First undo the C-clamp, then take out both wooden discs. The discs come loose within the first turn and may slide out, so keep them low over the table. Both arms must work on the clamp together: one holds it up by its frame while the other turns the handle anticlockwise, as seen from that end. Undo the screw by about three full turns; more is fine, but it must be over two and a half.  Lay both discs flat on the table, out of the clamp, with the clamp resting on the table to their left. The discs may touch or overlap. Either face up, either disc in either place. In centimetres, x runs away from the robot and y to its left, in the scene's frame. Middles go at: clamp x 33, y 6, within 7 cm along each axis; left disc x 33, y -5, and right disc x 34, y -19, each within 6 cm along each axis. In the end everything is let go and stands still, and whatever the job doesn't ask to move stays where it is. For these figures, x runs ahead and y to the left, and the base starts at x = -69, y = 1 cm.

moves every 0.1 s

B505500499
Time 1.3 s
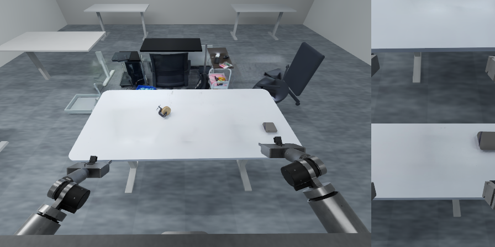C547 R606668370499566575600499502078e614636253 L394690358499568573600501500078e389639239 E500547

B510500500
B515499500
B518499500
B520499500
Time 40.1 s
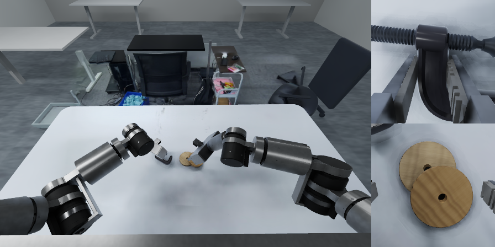C547 R507663352460586531564502577075e593599298 L463680363518594528585499448019e412613289 E500547

hold
hold
L500501501
L500502501
L500503500
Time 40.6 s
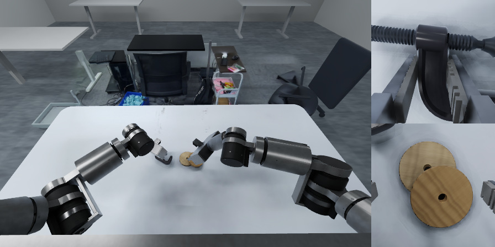C547 R507663352460586531564502577075e593599298 L463680363518594528585499448019e412613290 E500547

L500503500e487497508
L500503500e484496510
L498503502
L500503500
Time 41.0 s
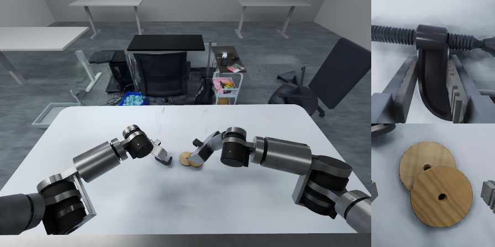C547 R507663352460586531564502577075e593599298 L463682363518594528585499448019e408612292 E500547

L500502500
L500503500e491496506
L500503500e490496507
L498503501
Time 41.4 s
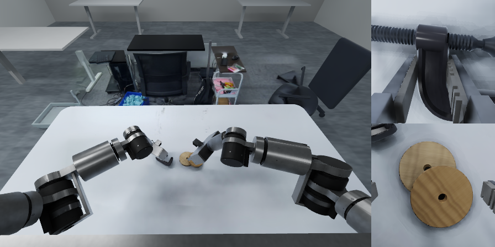C547 R507663352460586531564502577075e593599298 L464682363518594528585499447019e407610293 E500547

L500503501
L500503500
L500500500
L500500500
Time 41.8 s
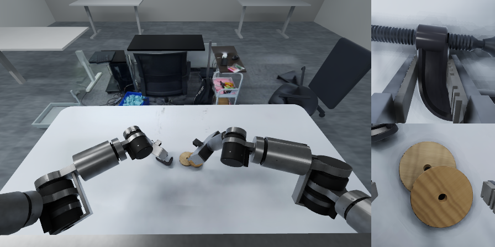C547 R507663352460586531564502577075e593599298 L464683363519594528585499448019e407610294 E500547

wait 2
R498505503
R497509507
R495518512
R492525516501500500500
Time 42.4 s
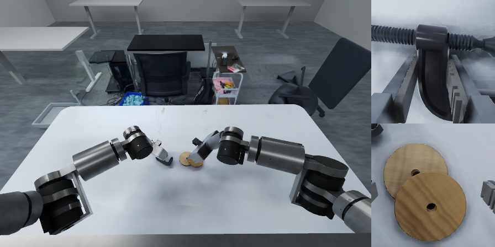C547 R507668357461586532564501577075e590599298 L464683363519594528585499448019e407610294 E500547

R493522512e483494501
R494518507e487492502
R497516505
R496516502
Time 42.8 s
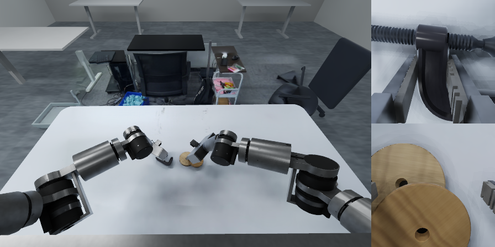C547 R505675360460586532564501577075e584598298 L464683363518594528585499448019e407610294 E500547

R503510499
R508505496e512496505
R513503496e518494508
R514500496
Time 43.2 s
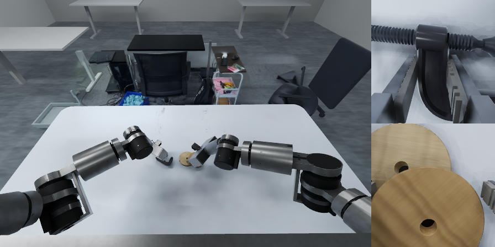C547 R507679357460586531564502577075e587598299 L464683363519594528585499448019e407610294 E500547

R514500496
R514501496
R514501495
R514501495
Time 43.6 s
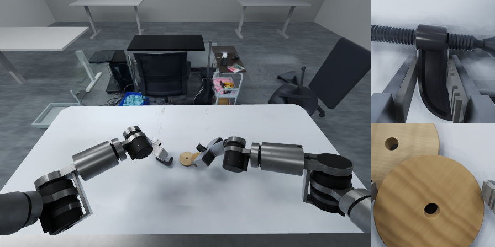C547 R512678356460586532564501577075e594598299 L464683363519594528585499448019e407610294 E500547

R513502496
R512504496
R511506497
R510506497e509499501
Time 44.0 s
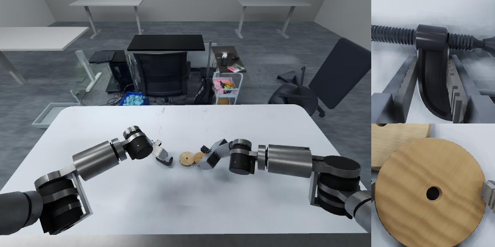C547 R517680354460586532564501577075e601600298 L464683363519594528585499448019e407610294 E500547

R512504499500500500494e511497502
R516502502500500500494
R518502507500500500495
R521502512
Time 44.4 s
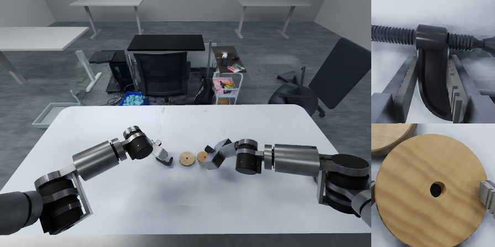C547 R521680355458585532562501578071e605599299 L464683363519594528585499448019e407610294 E500547

R500500500 B500500500
R500500500500500500500
R502498501
R498499498
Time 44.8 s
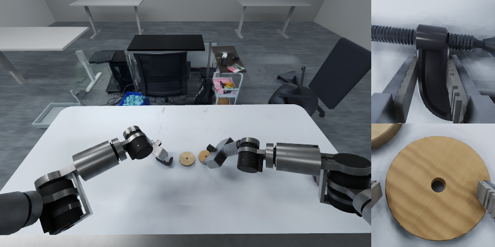C547 R524680356459585532563500578069e606598299 L464683363518594528585499448019e407610294 E500547

R496500497
hold
hold
hold
R500496501
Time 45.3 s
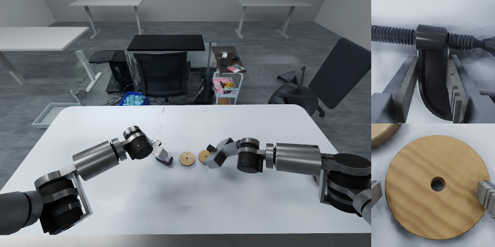C547 R524680356460586533563500577069e606598299 L464683363518594528585499448019e407610294 E500547

R499491501
R493494508500500500509
R487498516499500500509
R486499514
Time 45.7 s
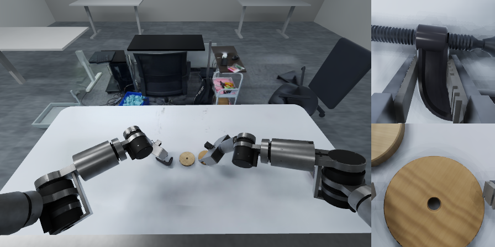C547 R521678359460586531563501578078e602596300 L464683363518594528585499448019e407610294 E500547

R489500510
R495500505
R498500501
hold
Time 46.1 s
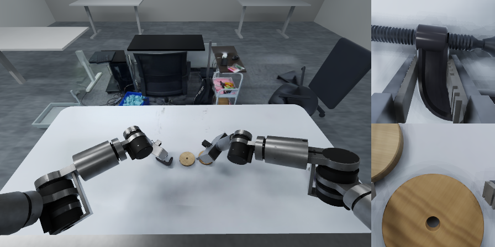C547 R519678361460586531563502577078e597595301 L464683363518594528585499448019e407610294 E500547

hold
R500504501500500499500
R501509502
R505508499
R510506497
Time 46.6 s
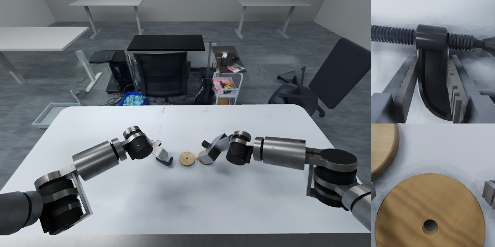C547 R519680362460586531563501578078e597595301 L464683363518594528585499448019e407610294 E500547

R515504497500500500493
R518502497500500500493e518495503
R521501499e520493503
R525501501
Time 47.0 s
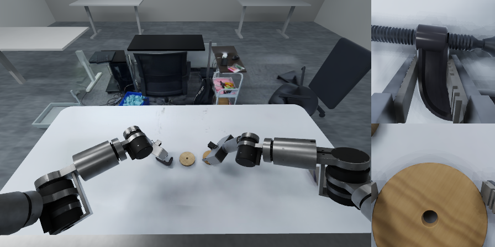C547 R527681361460586531563501578074e605594301 L464683363518594528585499448019e407610294 E500547

R520500500
R516500500500500500507
R509500500
R503500501
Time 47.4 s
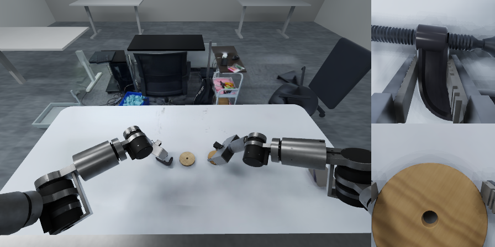C547 R533681361460586531563501578074e610594301 L464683363518594528585499448019e407610294 E500547

hold
hold
hold
R500501500500500500514 L500500500500500500518
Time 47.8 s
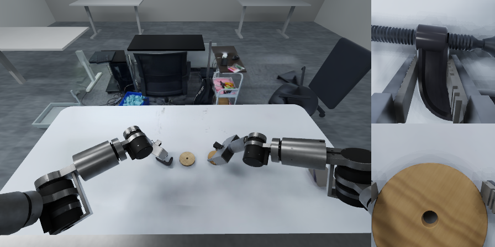C547 R533681361460586531563501578074e610594301 L464683363518594528585499448019e407610294 E500547

L500500500500500500518
L500500500500500500510
hold
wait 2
R498497502 L499495498
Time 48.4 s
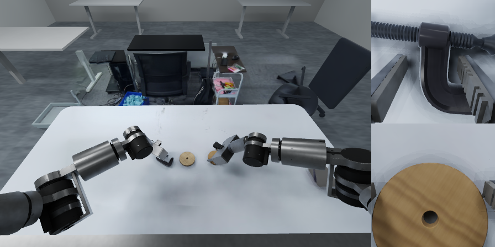C547 R533681361460586531563501578077e610594301 L464682363519594528585499448036e406610294 E500547

R495494503 L498490497
R496487503 L496484495
R498481502 L494480494
R503477499 L491480493501499500514
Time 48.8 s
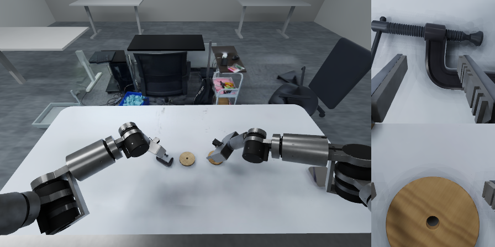C547 R531675361460586531562501578077e611591302 L462674361519594529585499448042e402612293 E500547

R507475497500502500500 L489480493503499499514
R514476495502507501500 L480475490506498497500
R520478493503510502500 L472469487508496496500
R528476491505512502500 L471471487508496497500
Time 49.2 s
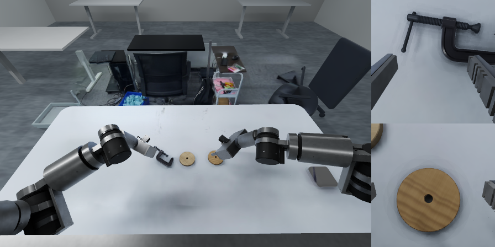C547 R538664358462584538571501570077e621590300 L454662357522590539587499451051e392618288 E500547

R532473489505515503500e534525473 L473473488507496497500
R529477490505513503500e526527472 L481482492505497498500
R525483490503512503500 L488490495503499499500
R517488494502508502500 L495496498e502506492
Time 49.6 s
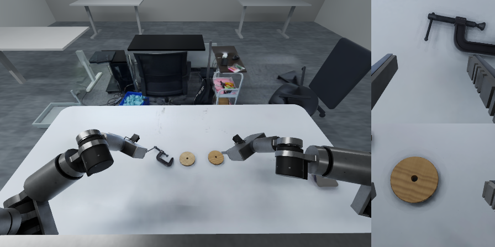C547 R549655354466580549583501556077e631598291 L447655354523586545589500454051e385621284 E500547

R510493497502504501500 Le507506494
R504497498e501508494
Re498507497
hold
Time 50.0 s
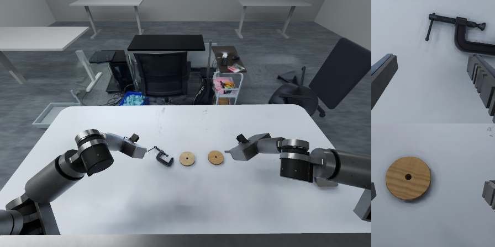C547 R551653354467580551585500553077e633599288 L447654354523586545589500454051e387622283 E500547

hold
hold
hold
hold
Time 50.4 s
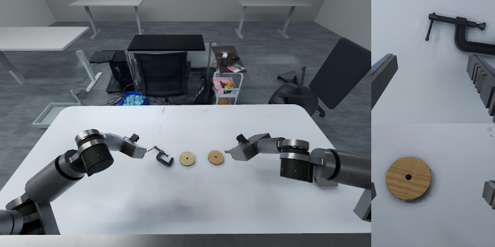C547 R551653354467580551585500553077e633599288 L447655354523586545589500454051e387622283 E500547

hold
hold
hold
hold
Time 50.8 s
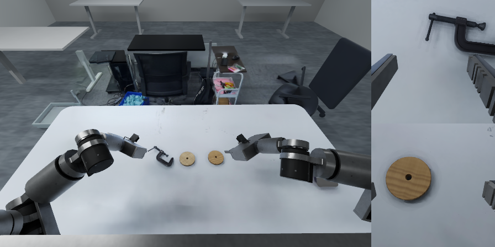C547 R551653354467579551585500553077e633599288 L447655354523586545589500454051e387622283 E500547

hold
hold
hold
hold
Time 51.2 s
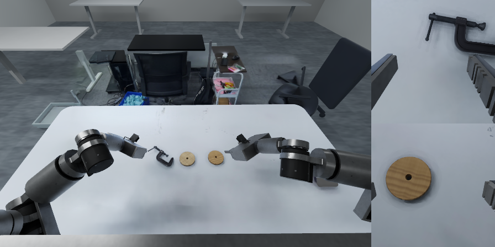C547 R551653354467579551585500553077e633599288 L447655354523586545589500454051e387622283 E500547

done
